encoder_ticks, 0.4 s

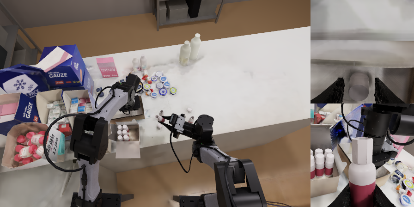R joints 7 93 29 52 -60 -26, 329 -42 157, 38 92 -12, 90 -34 27, 21. L joints -16 127 97 -52 -5 -28, 443 118 24, 16 4 -99, 20 -98 -1, 35. Camera 52 -23 878, 44 1 -90, 3 -100 0
2129,3109,2375,2639,1364,1747,21,1865,3496,3155,1461,1992,1731,35

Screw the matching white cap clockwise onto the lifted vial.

2129,3109,2375,2639,1364,1747,13,1865,3496,3153,1461,1992,1732,28
